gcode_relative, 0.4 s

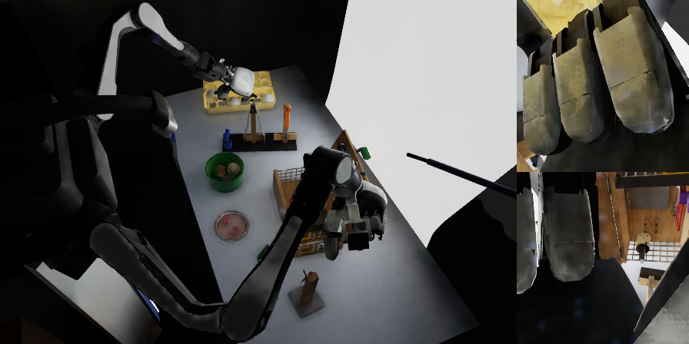R 427 -314 283, -49 -31 -81, -81 -17 56, 89, tips 28 131 69, 32 14 79, 22 72 5, 35 72 -11, 51 70 -24. L 435 466 47, -24 -12 -96, 94 -28 -20, 55, tips 34 -113 75, 37 -32 76, 19 -71 12, 34 -70 -2, 41 -78 -26. Camera 122 -570 1023, 22 56 -80, 93 -37 0

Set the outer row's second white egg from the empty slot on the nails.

T1 G91 G1 X0.0 Y0.0 Z0.0 A0.0 B0.0 C0.0 S94.3
T2 G91 G1 X-0.2 Y0.1 Z-4.3 A0.0 B0.0 C0.0 S57.1
